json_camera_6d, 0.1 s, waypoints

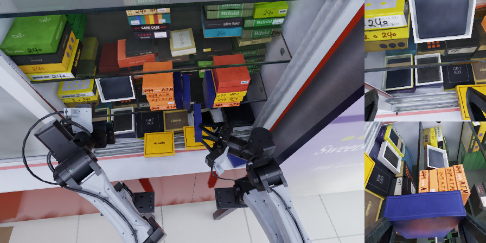R 68 39 690, -88 -35 31, -4 -62 -78, 68. L -277 9 669, -5 -47 88, 100 -3 4, 97. Camera 896, -1 -50 -87
{"right": {"position": [0.068, 0.039, 0.690], "rotation": [-0.466, 0.704, -0.536, -0.036, -0.620, -0.784], "gripper": 0.068}, "left": {"position": [-0.277, 0.009, 0.669], "rotation": [-0.012, -0.884, -0.468, 0.999, -0.034, 0.038], "gripper": 0.097}}

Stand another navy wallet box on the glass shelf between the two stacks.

{"right": {"position": [0.066, 0.033, 0.662], "rotation": [-0.424, 0.785, -0.452, -0.005, -0.501, -0.865], "gripper": 0.057}, "left": {"position": [-0.277, 0.009, 0.669], "rotation": [-0.009, -0.882, -0.471, 0.999, -0.030, 0.037], "gripper": 0.098}}
